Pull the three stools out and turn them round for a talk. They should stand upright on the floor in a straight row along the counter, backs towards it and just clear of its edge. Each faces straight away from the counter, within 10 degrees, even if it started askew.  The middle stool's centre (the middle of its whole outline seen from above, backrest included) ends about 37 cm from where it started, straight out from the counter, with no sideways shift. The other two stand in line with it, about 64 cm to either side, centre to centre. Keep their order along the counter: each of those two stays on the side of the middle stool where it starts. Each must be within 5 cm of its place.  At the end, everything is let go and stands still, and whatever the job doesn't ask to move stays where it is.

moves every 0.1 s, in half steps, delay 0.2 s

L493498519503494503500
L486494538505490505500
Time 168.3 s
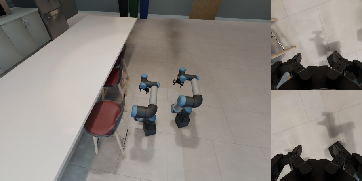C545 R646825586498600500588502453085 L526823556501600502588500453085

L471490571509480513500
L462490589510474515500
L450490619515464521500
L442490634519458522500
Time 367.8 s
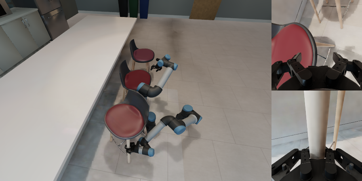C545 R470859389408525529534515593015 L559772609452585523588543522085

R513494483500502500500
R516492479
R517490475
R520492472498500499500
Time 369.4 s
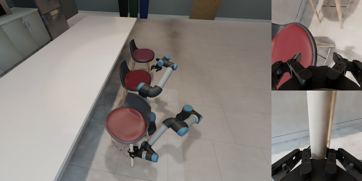C545 R479859378410526534538513591015 L559772609452585523588543522085

R523484469498496499500
R523486469
R523486469
R523486469
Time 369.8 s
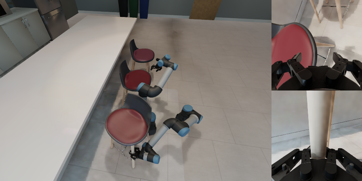C545 R482859375410527533538513592015 L559772609452585523588543522085

R525486469498496501500
R524488471
R524488471498494499500
R522488471
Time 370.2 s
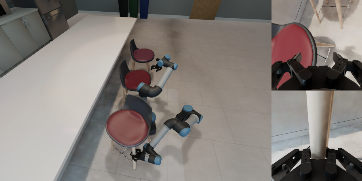C545 R486859371409527533537513592015 L559772609452585523588543522085

R525486469
R525488469499496502500
R525488469
R528484466498494501500
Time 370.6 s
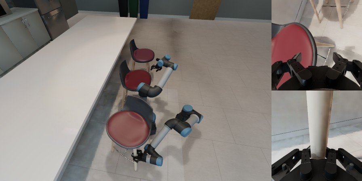C545 R489859368409528531536513592015 L559772609452585523588543522085

R536478456498492501500
R528480466498494501500
R500500500500500500500
R500500500
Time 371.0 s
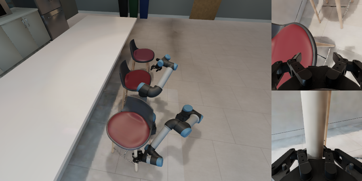C545 R490861368409528532536512592015 L559772609452585523588543522085

R491502512
R488502513
R496500501
R495500503
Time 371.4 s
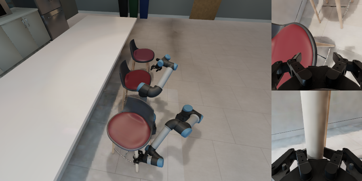C545 R491861367409528532536512592015 L559772609452585523588543522085

R497500503
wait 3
R498500499498496499500
R501498498498494501500
R503496495
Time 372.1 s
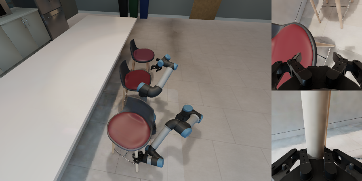C545 R490861367409528531536512593015 L559772609452585523588543522085

R506492493
R509494490
R511494489498498499500
R514492485
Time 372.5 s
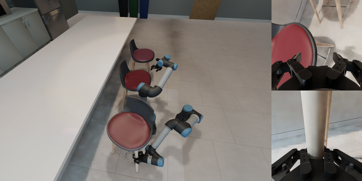C545 R491861366408528529534513593015 L559772609452585523588543522085

R517490482
R518488480500496500500
R520488478
R520486478
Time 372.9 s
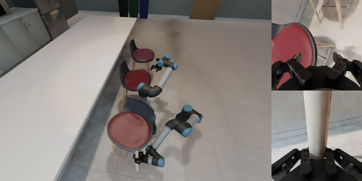C545 R493861364409528529533513593015 L559772609452585523588543522085

R521486476
R521486475500496500500
R521486475
R521486475498494499500
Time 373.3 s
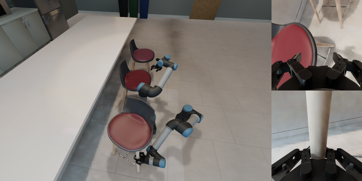C545 R495861363408528528533513594015 L559772609452585523588543522085

R521486475498494501500
R522486473498494501500
R522486473
R521488475
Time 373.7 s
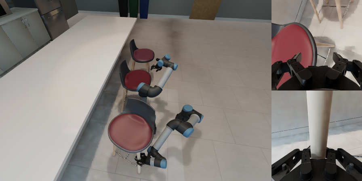C545 R497861360408529527531513594015 L559772609452585523588543522085

R521486475498496499500
R521486475498494499500
R523484475498494501500
R523484475499494502500
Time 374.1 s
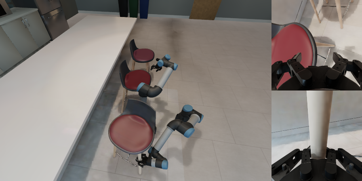C545 R500861358408529526530512594015 L559772609452585523588543522085

R523486475
R523488475
R523486475498496501500
R523484475498494501500
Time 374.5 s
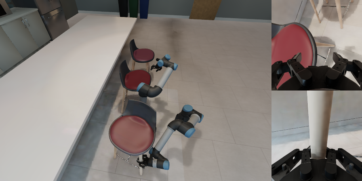C545 R502861356407529524528512595015 L559772609452585523588543522085

R525484476498494499500
R527484474498494499500
R528484472498494501500
R528484472498494501500
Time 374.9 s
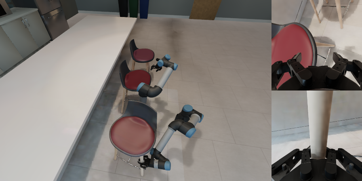C545 R505861353407529523527512596015 L559772609452585523588543522085

R530486473498494501500
R529488475
R529486475498494501500
R529484475500494500500
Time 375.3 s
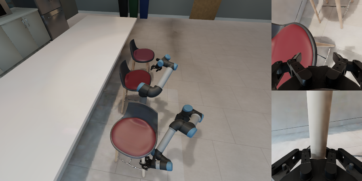C545 R509860351407529521525512596015 L559772609452585523588543522085

R529484475500494500500
R529486475
R529486477498494501500
R522486479
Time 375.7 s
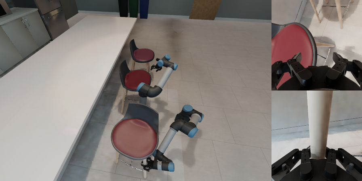C545 R512860348406529519523512597015 L559772609452585523588543522085

R522486481
R522486481
R524486481498496499500
R522486481
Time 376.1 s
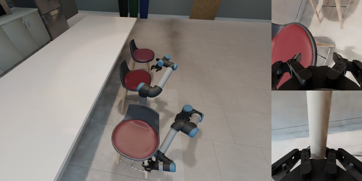C545 R515860346406529517522512597015 L559772609452585523588543522085

R521486483
R519486482498496501500
R519486482
R519484482
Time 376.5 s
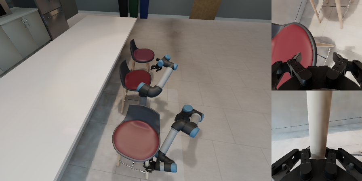C545 R517860345406530517521512597015 L559772609452585523588543522085

R519486484
R516486486498496501500
R516484486
R516484486
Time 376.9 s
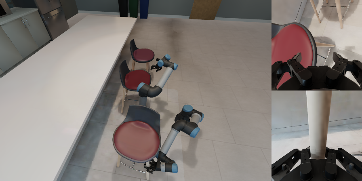C545 R519860344406530516520512597015 L559772609452585523588543522085

R516484486
R514484487
R514484487498496499500
R514484487
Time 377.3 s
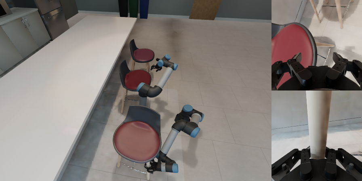C545 R520860343406529515520512597015 L559772609452585523588543522085

R516484488
R514486487
R514486487
R514486487
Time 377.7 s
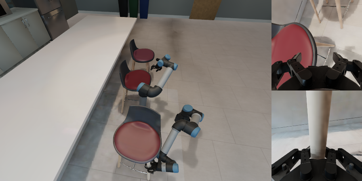C545 R521860343406530515519512597015 L559772609452585523588543522085

R514486487
R514486487
R514486487499496502500
R514486487
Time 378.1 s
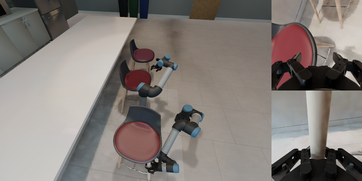C545 R521860342406530515519512597015 L559772609452585523588543522085

R511486489
R509488490
R509488490
R509490490
